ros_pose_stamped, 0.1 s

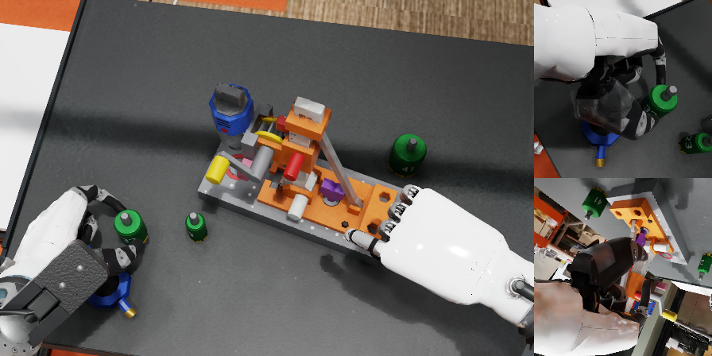R 313 -99 130, 32 56 -76, 14 77 62, 30, tips 11 82 183, 0 127 183, -11 82 116, -28 85 117, -46 87 119. L 322 156 56, 38 -59 -71, -84 -55 0, 30, tips 6 -78 185, -4 -127 181, -16 -84 118, -33 -83 117, -51 -87 118. Camera 93 -33 765, 40 6 -91, 14 -99 0
right_pose: {position: {x: 0.3132, y: -0.0987, z: 0.1301}, orientation: {x: 0.119, y: 0.932, z: 0.317, w: 0.133}}
right_gripper: {position: 0.0300}
right_thumb: {thumb_x: 0.0106, thumb_y: 0.0818, thumb_z: 0.1832}
right_index: {index_x: -0.0003, index_y: 0.1269, index_z: 0.1827}
right_middle: {middle_x: -0.0107, middle_y: 0.0822, middle_z: 0.1162}
right_ring: {ring_x: -0.0281, ring_y: 0.0846, ring_z: 0.1169}
right_little: {little_x: -0.0460, little_y: 0.0869, little_z: 0.1188}
left_pose: {position: {x: 0.3218, y: 0.1564, z: 0.0558}, orientation: {x: 0.814, y: -0.440, z: 0.333, w: 0.181}}
left_gripper: {position: 0.0301}
left_thumb: {thumb_x: 0.0058, thumb_y: -0.0778, thumb_z: 0.1847}
left_index: {index_x: -0.0041, index_y: -0.1266, index_z: 0.1805}
left_middle: {middle_x: -0.0157, middle_y: -0.0835, middle_z: 0.1181}
left_ring: {ring_x: -0.0330, ring_y: -0.0831, ring_z: 0.1166}
left_little: {little_x: -0.0508, little_y: -0.0867, little_z: 0.1177}

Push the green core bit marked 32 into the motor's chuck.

right_pose: {position: {x: 0.3133, y: -0.0987, z: 0.1301}, orientation: {x: 0.118, y: 0.932, z: 0.317, w: 0.134}}
right_gripper: {position: 0.0348}
right_thumb: {thumb_x: 0.0105, thumb_y: 0.0826, thumb_z: 0.1829}
right_index: {index_x: -0.0003, index_y: 0.1264, index_z: 0.1826}
left_pose: {position: {x: 0.3238, y: 0.1575, z: 0.0587}, orientation: {x: 0.814, y: -0.436, z: 0.337, w: 0.182}}
left_gripper: {position: 0.0000}
left_index: {index_x: -0.0041, index_y: -0.1265, index_z: 0.1805}
left_middle: {middle_x: -0.0156, middle_y: -0.0836, middle_z: 0.1179}
